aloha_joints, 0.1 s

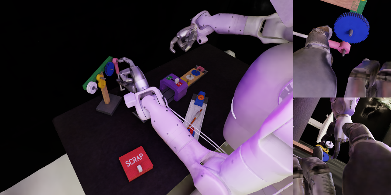R joints 81 -31 8 48 -71 46 31, 516 -58 235, -57 71 -41, -82 -42 39, 47, tips -61 -66 200, -55 -119 199, -28 -77 100, -9 -79 93, 10 -87 83. L joints 14 -10 87 91 123 -17 -18, 573 268 239, 89 45 -8, 31 -45 84, 72, tips -61 56 199, -59 140 200, -23 75 103, -3 77 97, 16 85 87. Camera 59 525 703, 52 -42 -75, -63 -78 -1
[0.244, -0.171, 1.515, 1.585, 2.154, -0.295, -0.313, 0.76, -0.061, 0.056, 0.199, -0.059, 0.140, 0.200, -0.023, 0.075, 0.103, -0.003, 0.077, 0.097, 0.016, 0.085, 0.087, 1.416, -0.535, 0.148, 0.846, -1.235, 0.798, 0.536, 0.50, -0.061, -0.066, 0.200, -0.055, -0.119, 0.199, -0.028, -0.077, 0.100, -0.009, -0.079, 0.093, 0.010, -0.087, 0.083]

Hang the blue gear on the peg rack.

[0.200, -0.166, 1.508, 1.641, 2.148, -0.275, -0.306, 0.79, -0.061, 0.056, 0.199, -0.059, 0.140, 0.200, -0.023, 0.075, 0.103, -0.003, 0.077, 0.097, 0.016, 0.085, 0.087, 1.416, -0.535, 0.148, 0.846, -1.235, 0.798, 0.536, 0.53, -0.061, -0.066, 0.200, -0.055, -0.119, 0.199, -0.028, -0.077, 0.100, -0.009, -0.079, 0.093, 0.010, -0.087, 0.083]
